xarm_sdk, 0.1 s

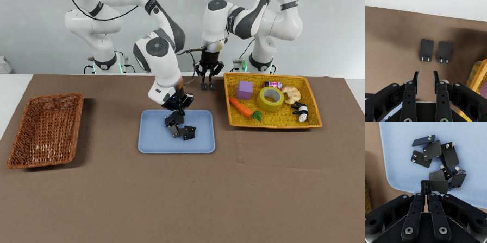R 423 -20 94, -7 24 -97, 8 -97 -24, 6. L 224 100 78, 10 -1 -100, -11 99 -2, 28. Camera 1033 -45 868, -58 3 -81, 2 100 2
right.set_servo_cartesian([422.9, -20.4, 94.4, -165.9, 2.9, 5.3])
right.set_gripper_position(54)
left.set_servo_cartesian([224.0, 100.3, 77.8, -178.8, 5.5, -173.9])
left.set_gripper_position(269)

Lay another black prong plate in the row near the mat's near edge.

right.set_servo_cartesian([394.5, -45.1, 102.4, -163.6, 9.4, -6.0])
right.set_gripper_position(0)
left.set_servo_cartesian([231.1, 107.3, 103.1, -176.1, 3.4, -164.8])
left.set_gripper_position(261)
